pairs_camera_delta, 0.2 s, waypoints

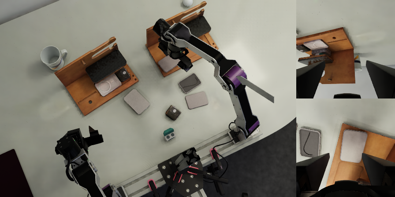R 106 -160 1415, 2 27 96, -70 -68 21, 70. L -251 121 1244, -19 -48 86, -96 26 -7, 74. Camera 1407, 0 -25 -97

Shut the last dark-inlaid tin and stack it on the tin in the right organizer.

R: position x=+16 y=+16 z=-54 rotation rx=-1.5 ry=-3.7 rz=-16.1 grip=+1 | L: position x=+0 y=+0 z=+0 rotation rx=+0.1 ry=+0.0 rz=+0.0 grip=+1
